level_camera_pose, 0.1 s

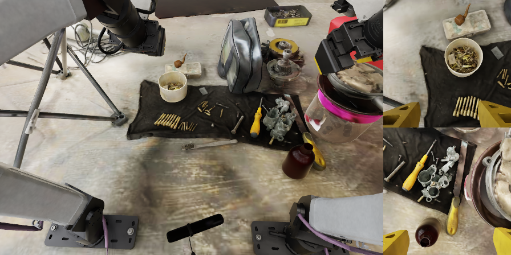R 286 246 341, 2 90 44, 97 -13 22, 68. L -112 279 452, 5 76 65, 99 6 -14, 47. Camera 533, -1 80 60, 100 1 0
R571561335502590544597487522068 L472570363505576565599506486047

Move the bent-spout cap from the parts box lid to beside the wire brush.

R570562332502591542591480537068 L476573370507581558597508477046
